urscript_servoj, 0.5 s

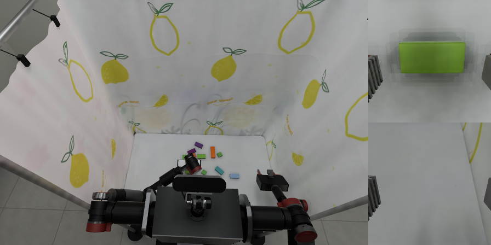R joints 65 -70 -69 -135 27 63 1, 309 -415 153, 77 -2 -63, -2 -100 1, 70. L joints -103 -118 148 -81 10 108 -59, 350 37 47, 13 0 -99, 1 -100 0, 70. Camera -142 24 1337, 56 4 -83, 4 -100 -2
servoj([1.1359, -1.2301, -1.2068, -2.3561, 0.4687, 1.0989, 0.0120]) # right
rq_move(0) # right
servoj([-1.7953, -2.0600, 2.5875, -1.4165, 0.1817, 1.8807, -1.0330]) # left
rq_move(0) # left

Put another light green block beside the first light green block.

servoj([-1.8040, -2.0723, 2.5875, -1.4346, 0.1777, 1.9147, -1.0310]) # left
